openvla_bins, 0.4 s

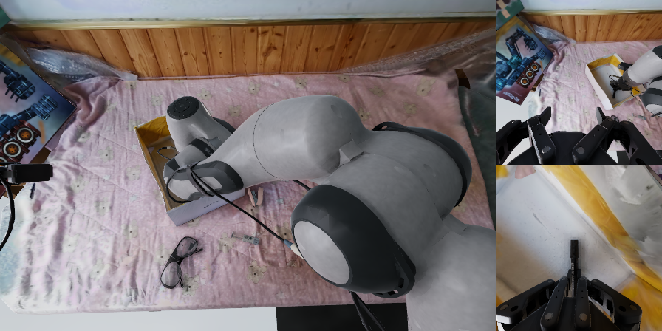R -134 48 911, 0 48 88, 95 27 -15, 14. L -391 11 517, 0 -2 100, 100 0 0, 89. Camera 845, 0 -48 -88

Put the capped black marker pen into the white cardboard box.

128 127 126 128 127 127 122 128 128 128 128 128 128 255
